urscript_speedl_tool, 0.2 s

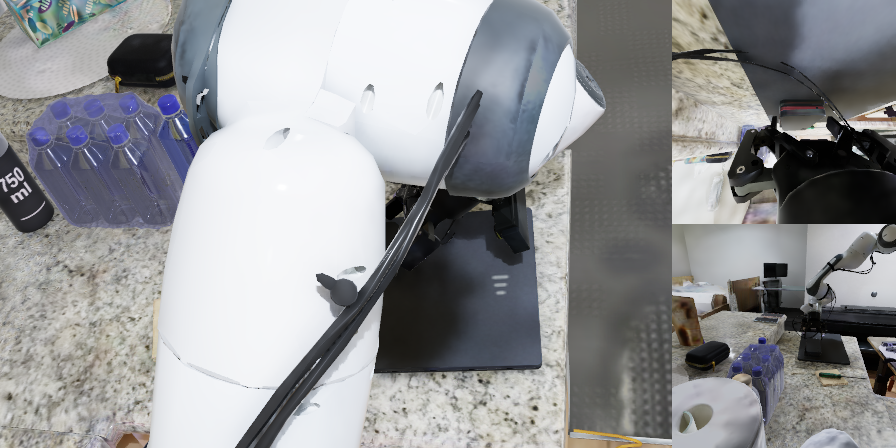R -118 735 696, -76 64 9, -12 -1 -99, 87. Camera 789, -17 69 70, 97 24 0

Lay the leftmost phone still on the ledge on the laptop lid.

speedl(in_tool([-0.007, 0.000, -0.014, 0.00, 0.00, 0.00]), a=5)
rq_move(0)
